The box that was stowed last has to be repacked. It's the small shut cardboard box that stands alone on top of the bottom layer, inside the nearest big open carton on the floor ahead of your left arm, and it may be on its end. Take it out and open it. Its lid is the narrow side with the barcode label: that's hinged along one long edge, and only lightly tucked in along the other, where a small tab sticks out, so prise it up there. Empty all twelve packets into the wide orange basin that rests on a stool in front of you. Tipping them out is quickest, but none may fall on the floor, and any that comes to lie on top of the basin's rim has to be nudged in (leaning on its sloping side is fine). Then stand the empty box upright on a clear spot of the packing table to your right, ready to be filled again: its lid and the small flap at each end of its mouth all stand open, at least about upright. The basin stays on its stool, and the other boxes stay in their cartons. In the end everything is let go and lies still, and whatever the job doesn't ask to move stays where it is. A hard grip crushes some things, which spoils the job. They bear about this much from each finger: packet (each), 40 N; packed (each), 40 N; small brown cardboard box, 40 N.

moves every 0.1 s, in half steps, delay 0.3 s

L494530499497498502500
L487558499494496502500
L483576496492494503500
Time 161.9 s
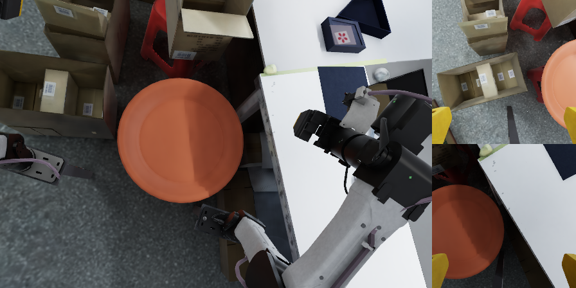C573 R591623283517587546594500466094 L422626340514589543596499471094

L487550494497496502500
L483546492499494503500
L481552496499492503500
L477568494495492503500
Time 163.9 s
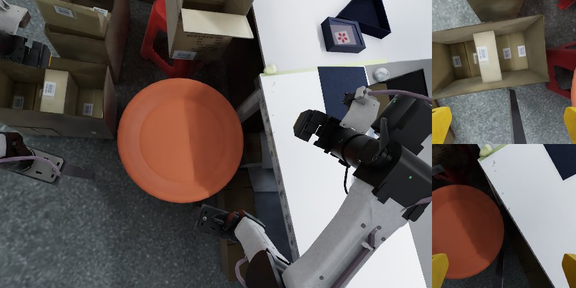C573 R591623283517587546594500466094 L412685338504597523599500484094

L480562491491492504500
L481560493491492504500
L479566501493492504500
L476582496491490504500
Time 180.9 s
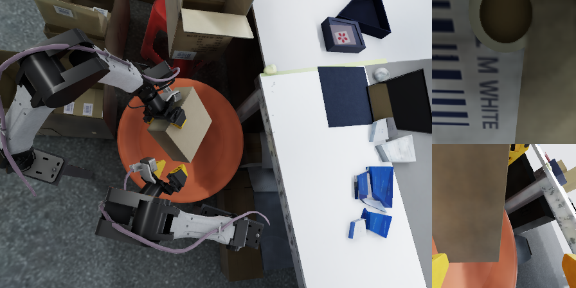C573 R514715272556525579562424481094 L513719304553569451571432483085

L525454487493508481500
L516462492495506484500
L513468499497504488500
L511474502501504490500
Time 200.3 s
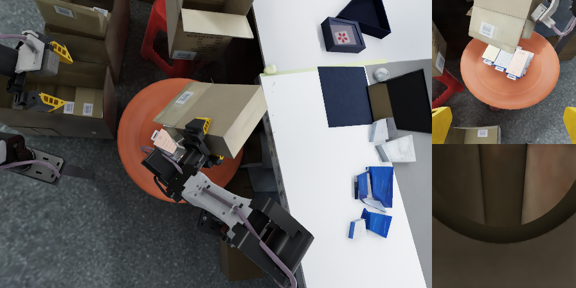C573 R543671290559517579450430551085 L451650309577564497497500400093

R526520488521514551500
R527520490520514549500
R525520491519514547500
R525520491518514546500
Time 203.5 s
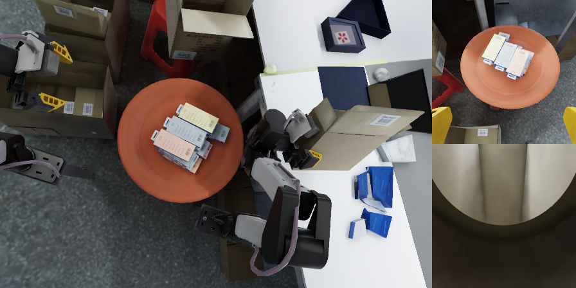C573 R616661283600506494497460409085 L451651309577564497497500400093

R563544562530488502500
R558546560525486503500
R559544562526486500500
R561544561526486500500
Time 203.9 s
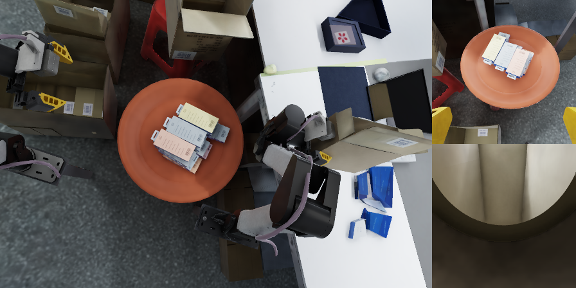C573 R629665283598505480481481404085 L451651309577564497497500400093

R544540557516482502500
R532542558512478504500
R528544558512476504500
R530550557511478502500
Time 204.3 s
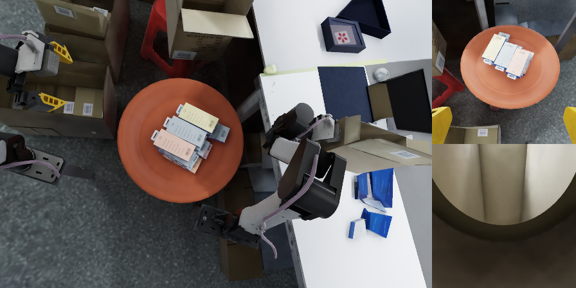C573 R636668284596504474474491404085 L451651309577564497497500400093

R528550555509476503500
R526546555508476505500
R520536554505474504500
R517536553505474504500
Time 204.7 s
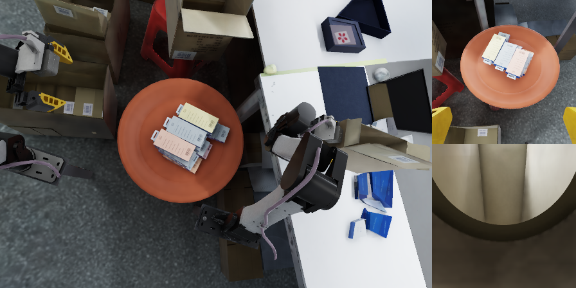C573 R638672284596504471472497404085 L451651309577564497497500400093

R515542552502474506500
R515546552500474507500
R515544552502474506500
R515538552499474506500
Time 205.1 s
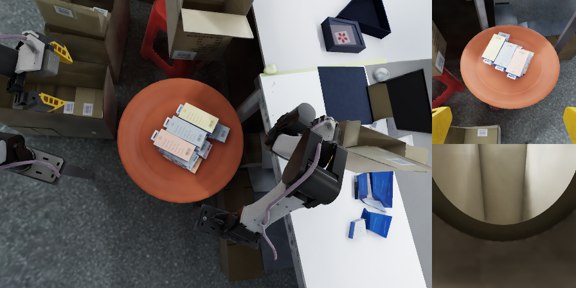C573 R639674285596504471471500404085 L451651309577564497497500400093

R514534551499474506500
R514530551499474506500
R514530551499474506500
R514530551499474506500
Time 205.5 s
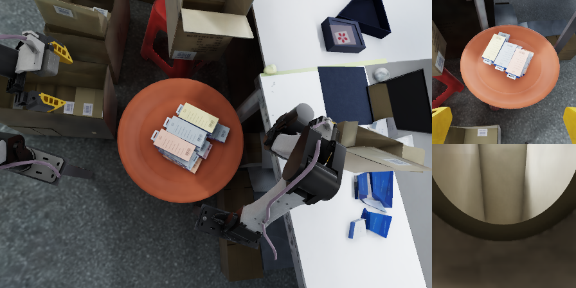C573 R639675285596504471471500404085 L451651309577564497497500400093

R513530549497474507500
R512524545497474507500
R509514540500476504500
R506510532500480504500
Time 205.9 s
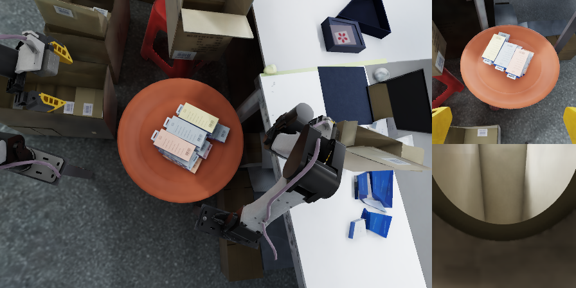C573 R640677286596504472472500404085 L451651309577564497497500400094

R505508523499484503500
R504506517499490503500
R502504511500494500500
R500500504
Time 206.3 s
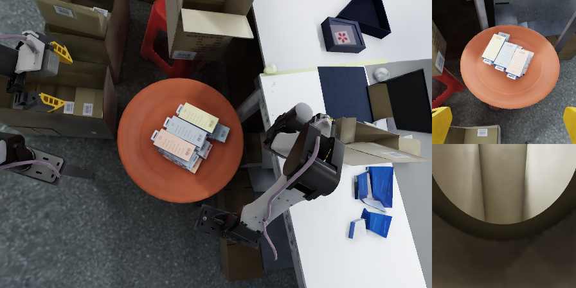C573 R640679290598506480480499402085 L451651309577564497497500400094

hold
hold
hold
hold
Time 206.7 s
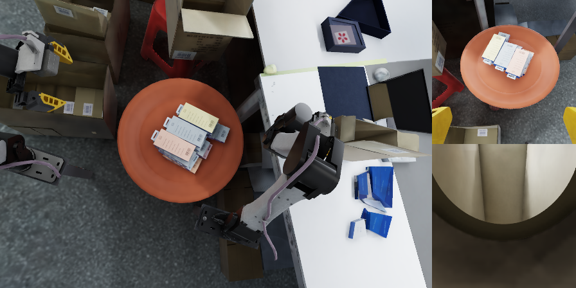C573 R641679291598507483483500401085 L451651309577564497497500400094

hold
hold
hold
R498506497
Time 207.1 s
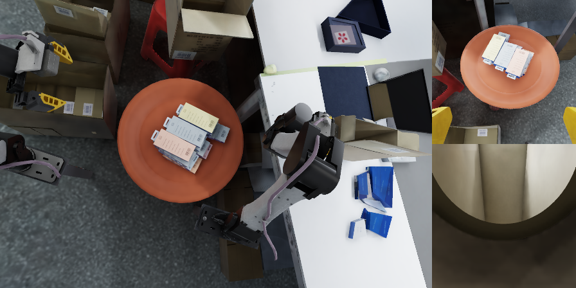C573 R641679291598506483483500401085 L451651309577564497497500400094

R498512497
R498516497
R498520497
R496518498
R496518498
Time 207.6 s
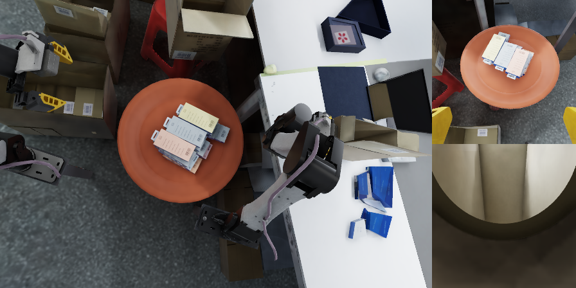C573 R641680291598506483483500401085 L451651309577564497497500400094

R497516499
R497520499
R500500500500500500500
hold
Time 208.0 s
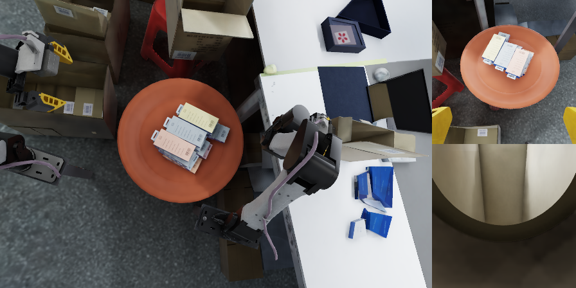C573 R641682291598506483482501402085 L451651309577564497497500400094

hold
hold
R500500500500500500514
R500500500500500500509
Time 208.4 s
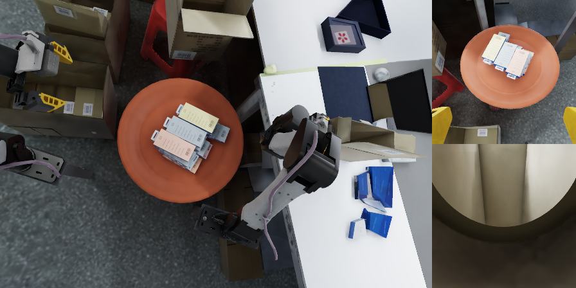C573 R641682291598505482482501402085 L451651309577564497497500400094

R500500500500500500506
hold
hold
hold
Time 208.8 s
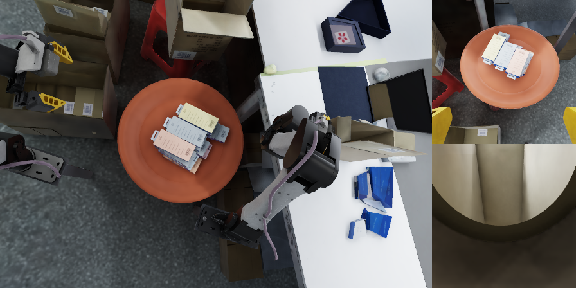C573 R641682291598506482482501402093 L451651309577564497497500400094

R483498504501500502500
R466496506500500504500
R452486507508500505500
R442472506517502501500
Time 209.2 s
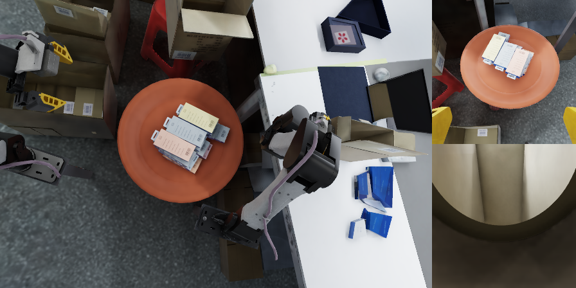C573 R641683291598506482482498402093 L451651309577564497497500400094

R442468502523504499500
R442472499523506499500
R445466500528504499500
R453454509537500495500
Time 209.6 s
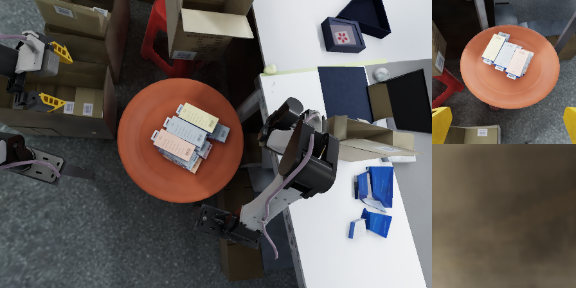C573 R633684293598513484486489402093 L451651309577564497497500400094

R463448517542500495500
R470454517534498494500
R479462516530500495500
R481468512524498497500
